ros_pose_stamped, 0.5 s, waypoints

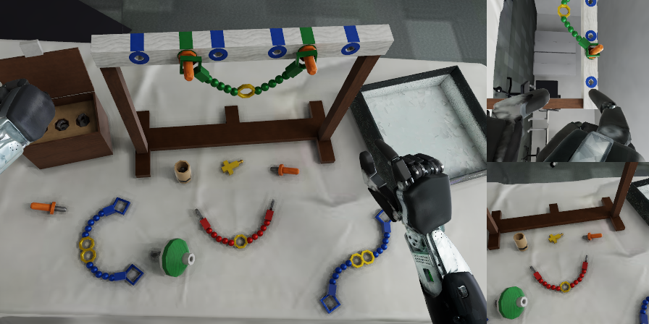R 393 -224 266, 82 57 9, -10 0 99, 45, tips 10 8 127, 9 81 144, -2 35 87, -18 32 83, -36 29 82. L 521 352 149, 60 49 -63, 69 -72 11, 20, tips -8 12 126, -5 64 143, 4 34 85, 21 31 80, 37 31 78. Camera 154 1 757, 40 -7 -91, -1 -100 7
right_pose: {position: {x: 0.3928, y: -0.2243, z: 0.2662}, orientation: {x: 0.295, y: 0.608, z: 0.644, w: 0.358}}
right_gripper: {position: 0.0445}
right_thumb: {thumb_x: 0.0097, thumb_y: 0.0084, thumb_z: 0.1268}
right_index: {index_x: 0.0089, index_y: 0.0812, index_z: 0.1436}
right_middle: {middle_x: -0.0019, middle_y: 0.0355, middle_z: 0.0865}
right_ring: {ring_x: -0.0184, ring_y: 0.0318, ring_z: 0.0833}
right_little: {little_x: -0.0358, little_y: 0.0295, little_z: 0.0819}
left_pose: {position: {x: 0.5213, y: 0.3523, z: 0.1491}, orientation: {x: -0.828, y: -0.358, z: -0.415, w: 0.115}}
left_gripper: {position: 0.0200}
left_thumb: {thumb_x: -0.0076, thumb_y: 0.0117, thumb_z: 0.1263}
left_index: {index_x: -0.0046, index_y: 0.0639, index_z: 0.1432}
left_middle: {middle_x: 0.0044, middle_y: 0.0335, middle_z: 0.0846}
left_ring: {ring_x: 0.0206, ring_y: 0.0311, ring_z: 0.0805}
left_little: {little_x: 0.0371, little_y: 0.0312, little_z: 0.0777}

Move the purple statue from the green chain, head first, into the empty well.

right_pose: {position: {x: 0.3928, y: -0.2244, z: 0.2661}, orientation: {x: 0.295, y: 0.608, z: 0.644, w: 0.358}}
right_gripper: {position: 0.0420}
right_thumb: {thumb_x: 0.0097, thumb_y: 0.0077, thumb_z: 0.1268}
right_index: {index_x: 0.0089, index_y: 0.0816, index_z: 0.1435}
left_pose: {position: {x: 0.5204, y: 0.3526, z: 0.1434}, orientation: {x: -0.829, y: -0.357, z: -0.416, w: 0.114}}
left_gripper: {position: 0.0000}
left_thumb: {thumb_x: -0.0075, thumb_y: 0.0114, thumb_z: 0.1264}
left_index: {index_x: -0.0046, index_y: 0.0643, index_z: 0.1433}
